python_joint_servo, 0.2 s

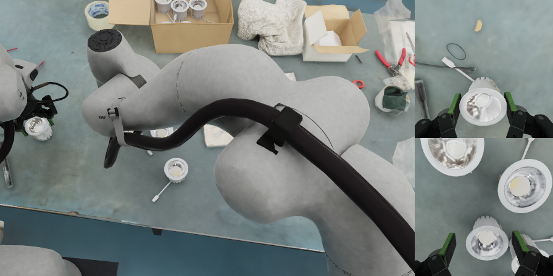R joints 43 39 7 -97 -6 136 24, 451 205 55, 1 1 -100, 51 -86 0, 81. L joints 5 12 15 -148 -7 160 -8, 413 461 41, 0 1 -100, 58 -82 -1, 64. Camera 4 -1 888, 46 -3 -89, 9 -99 7
right.servo_j([0.746, 0.687, 0.117, -1.688, -0.113, 2.382, 0.412])
right.gripper.move(0.081)
left.servo_j([0.082, 0.206, 0.254, -2.589, -0.118, 2.788, -0.144])
left.gripper.move(0.064)

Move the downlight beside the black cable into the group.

right.servo_j([0.689, 0.462, 0.168, -1.917, -0.108, 2.371, 0.199])
right.gripper.move(0.085)
left.servo_j([0.081, 0.189, 0.251, -2.589, -0.125, 2.774, -0.141])
left.gripper.move(0.023)
